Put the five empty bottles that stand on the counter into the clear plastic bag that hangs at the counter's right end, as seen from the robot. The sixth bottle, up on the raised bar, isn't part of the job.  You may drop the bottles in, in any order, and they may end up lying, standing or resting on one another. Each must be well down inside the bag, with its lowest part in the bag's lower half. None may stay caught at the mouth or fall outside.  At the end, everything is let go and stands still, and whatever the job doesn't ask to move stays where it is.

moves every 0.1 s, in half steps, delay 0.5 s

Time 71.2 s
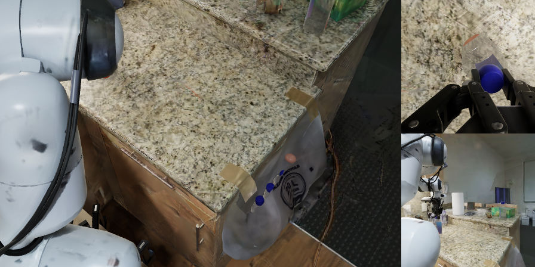C555 R433674460501600499423502564031e450581344

R637494374508496502490
R635496375510496501490
R634496377510496501490
R632496377510496501490
R630498381510496499490
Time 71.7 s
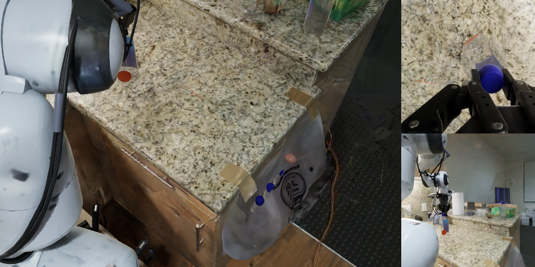C555 R452668448501600496424503564031e452575333

R630498385510496499490
R628498387510496499490
R628498389510496499490
R628500391510496499490
R630500393510496499490
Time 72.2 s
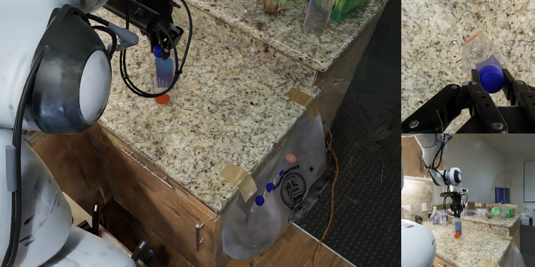C555 R480668428500600495424503564031e452569318

R631500395510496499490
R633500397510496497490
R635500399510494495490
R635500399508494496490
R627508405508494494490
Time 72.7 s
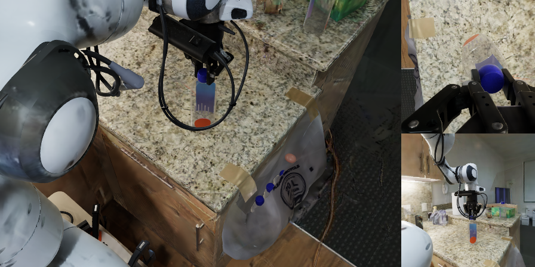C555 R509667405499600495424502565031e452568308

R621514413506494494490
R601532434506494494490
R585546451504494494490
R563564473504494494490
R543578486504494494490
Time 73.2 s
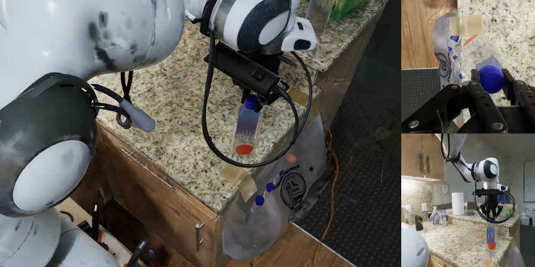C555 R534667385497600498424499565031e455567305

R526602497504494494490
R512620501504494496490
R504616504504494496490
R502604504506496496490
R502566506508496496528
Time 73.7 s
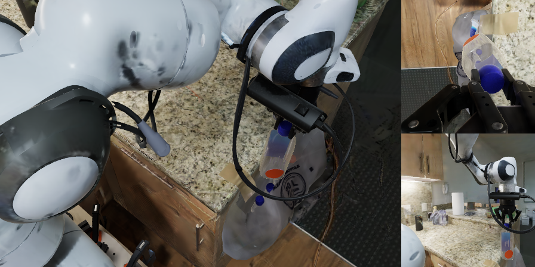C555 R548675375498600498424499565031e460568307

R500532508508496496528
R500508508508496496528
R501496510510496495521
R500496508510496497512
R498496508508496498500
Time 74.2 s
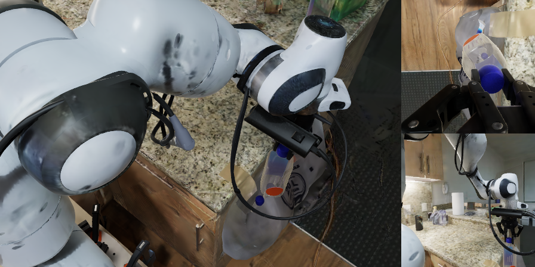C555 R549693374498600496424501565031e466570313

R496498504506498498500
R496498500
R496498496
R498496494
R498496496
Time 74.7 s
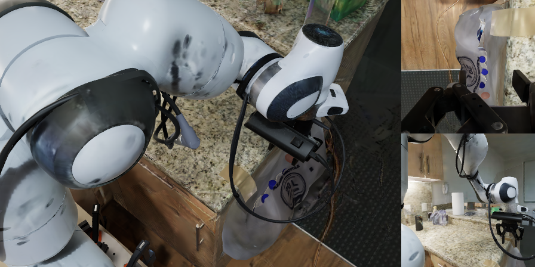C555 R550696375499600497423501564060e467571315

hold
hold
hold
hold
hold
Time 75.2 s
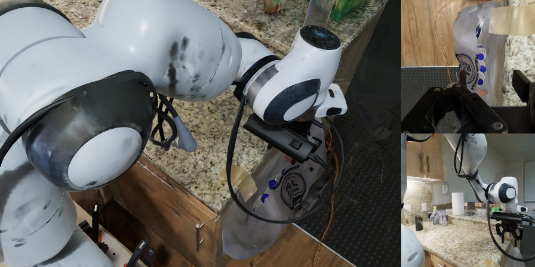C555 R549696375500600500423500563060e467571314

hold
R501478510
R499454520
R494422544
R489396563
R484392581
R481400591
R484428581
R488452569494504502500
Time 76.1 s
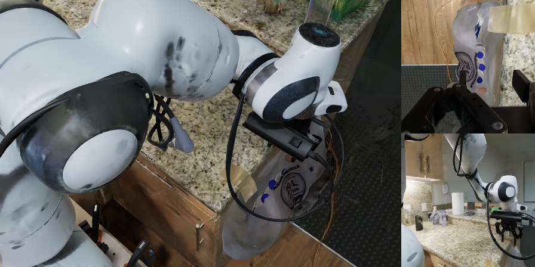C555 R549693377500600501422500563060e465570313

R496476542494504502500
R503492522494504502500
R507502510494504504500
R506504506494504504500
R506504506494504504500
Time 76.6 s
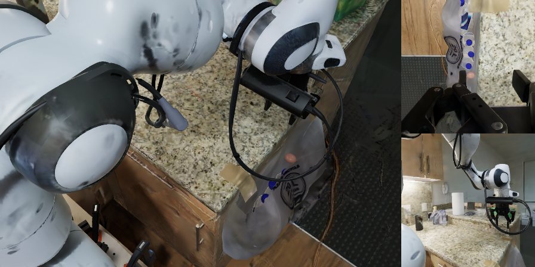C555 R546676391501600502421499562060e462569312

R506502504494504502500
R506502506494504502500
R506502504
R504502502
hold
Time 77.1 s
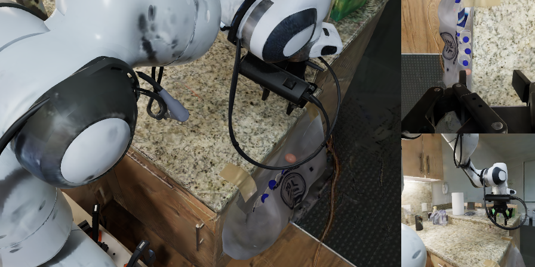C555 R545674394501600502421499562060e463570313

hold
R500498496
R500498496
R500498496
R500498496
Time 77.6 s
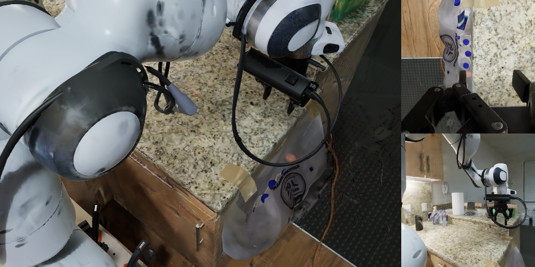C555 R546674395499600500423499563060e464570315

R500498496
R498498496
R498498498
R498498498
R498498498
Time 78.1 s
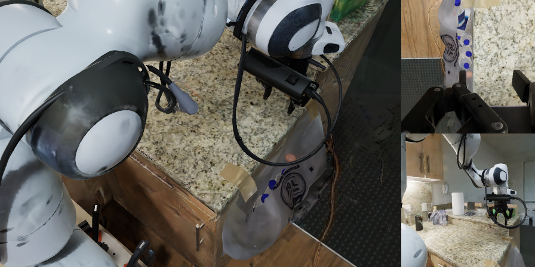C555 R546674395499600500423500563060e465571316

R498498498
R498498498
R498498498
hold
R498500498
R498502498
R498502498
R498502498
hold
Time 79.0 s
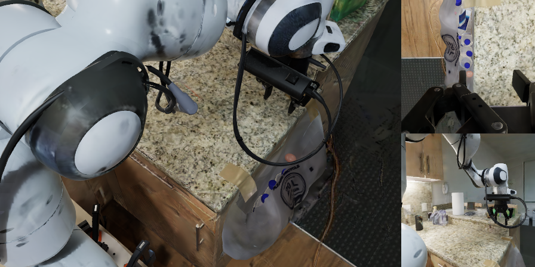C555 R546674395500600500423500563060e464570316

hold
hold
hold
hold
hold
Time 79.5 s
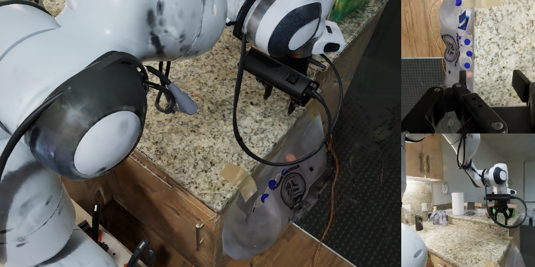C555 R546674395500600499423500563060e464570315

hold
hold
hold
hold
hold
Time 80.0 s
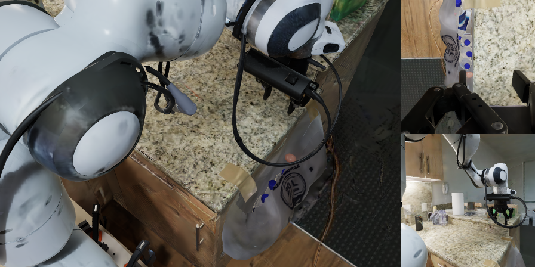C555 R546674395500600499423500563060e464570315

done
